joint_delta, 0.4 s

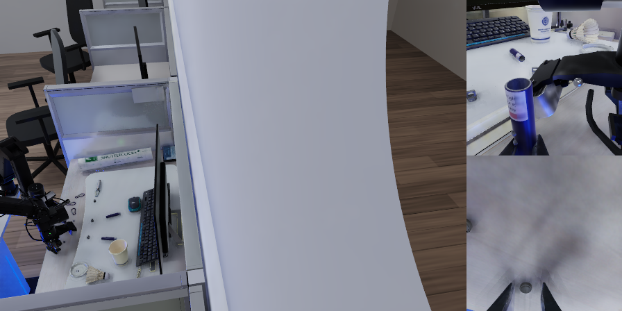R joints 31 110 72 -50 1 0, 298 -126 14, -1 -1 -100, 51 -86 1, 20. L joints -43 119 31 85 0 2, 329 -16 80, 71 -70 -9, -70 -72 1, 12. Camera 874 -1278 1305, 13 79 -60, 99 -16 0

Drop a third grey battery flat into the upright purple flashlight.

R499506501500496497501 L500500500500500500488
